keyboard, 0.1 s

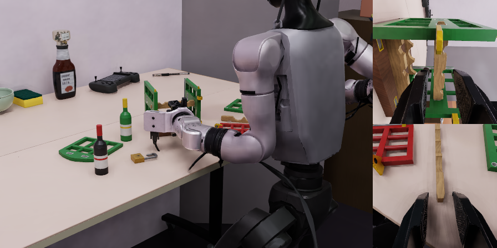R 267 451 1352, -84 49 22, 24 -2 97, 27. L -36 387 1255, -27 0 96, -1 -100 0, 26. Camera 466, 0 32 95, 100 0 0

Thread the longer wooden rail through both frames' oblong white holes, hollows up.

R> a1 L> x1
